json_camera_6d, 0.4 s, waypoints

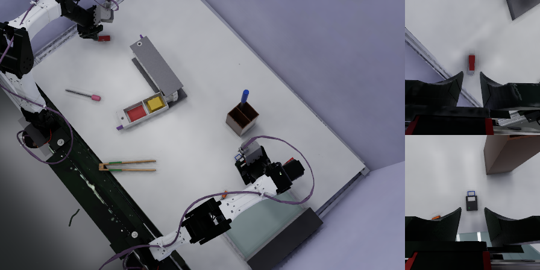R 158 101 1307, -40 -42 82, 82 -55 13, 58. L -400 -391 1428, 50 17 85, 7 97 -23, 41. Camera 1356, 0 -23 -97
{"right": {"position": [0.158, 0.101, 1.307], "rotation": [-0.398, -0.722, -0.565, 0.823, -0.553, 0.126], "gripper": 0.058}, "left": {"position": [-0.400, -0.391, 1.428], "rotation": [0.863, -0.175, -0.473, 0.070, 0.971, -0.230], "gripper": 0.041}}

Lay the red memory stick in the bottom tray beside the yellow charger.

{"right": {"position": [0.158, 0.101, 1.307], "rotation": [-0.398, -0.722, -0.565, 0.823, -0.553, 0.127], "gripper": 0.058}, "left": {"position": [-0.402, -0.385, 1.452], "rotation": [0.866, -0.179, -0.468, 0.070, 0.968, -0.241], "gripper": 0.042}}
